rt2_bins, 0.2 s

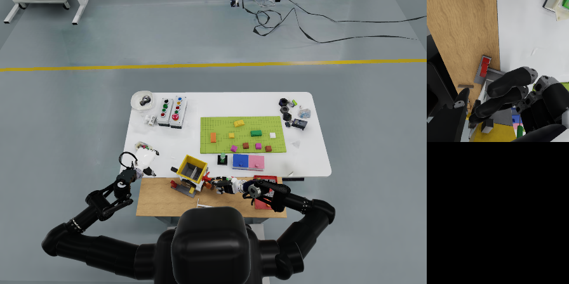R 322 -3 175, 34 93 13, 50 -6 -86, 19, tips -71 114 180, -80 164 200, -69 120 145, -87 120 134, -108 124 126. L 393 248 205, -2 -35 -94, 100 -6 0, 90, tips -2 117 175, -3 226 176, 17 143 132, 32 153 122, 53 161 116. Camera 17 -17 1193, 45 -1 -89, -1 -100 0

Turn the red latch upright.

0 136 125 131 128 128 128 246 128 128 128 128 128 128 128 128 128 128 128 128 128 128 128 128 128 128 128 128 128 0 128 128 128 128 128 128 128 128 128 128 128 128 128 128 128
